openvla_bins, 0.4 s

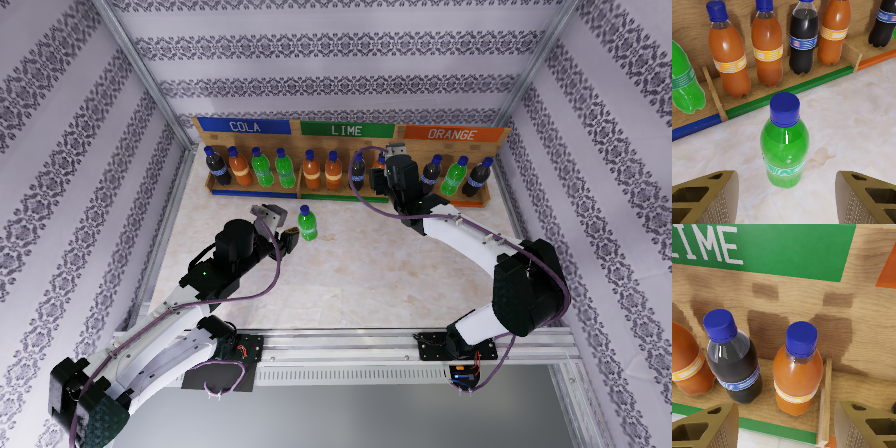R 137 -151 825, -11 -55 82, 99 -13 5, 47. L -127 5 758, 49 -46 74, 85 45 -28, 48. Camera 848, -1 -49 -87

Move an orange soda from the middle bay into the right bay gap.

83 125 128 128 125 122 127 126 131 126 128 128 128 126
